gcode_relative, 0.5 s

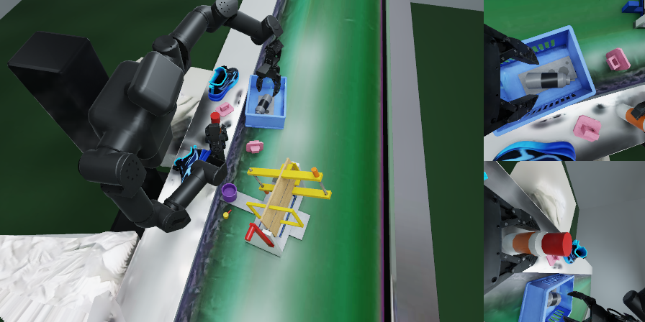R 109 307 73, -35 88 -33, 93 37 0, 52. L 304 570 80, -5 -20 -98, -96 27 -1, 76. Camera 441 -513 1197, -13 50 -86, 97 24 -1

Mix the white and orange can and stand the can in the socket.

T1 G91 G1 X12.8 Y-4.7 Z54.1 A-0.5 B-0.1 C-2.7 S10.9
